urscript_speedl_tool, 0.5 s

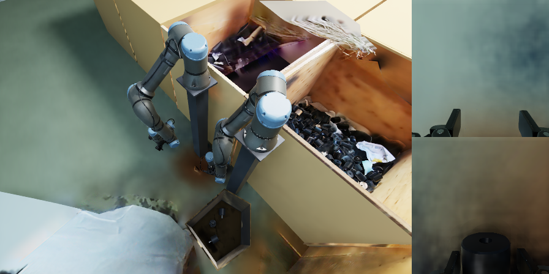R 101 1649 570, 22 97 -8, -92 23 33, 62. L -370 1518 763, 8 99 8, 57 -11 81, 64. Camera 1674, 0 87 49, 100 0 0

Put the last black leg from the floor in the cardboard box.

speedl(in_tool([0.000, -0.003, -0.018, 0.00, 0.00, 0.00]), a=5) # right
rq_move(237) # right
speedl(in_tool([0.000, 0.000, 0.000, 0.00, 0.00, 0.00]), a=5) # left
rq_move(68) # left
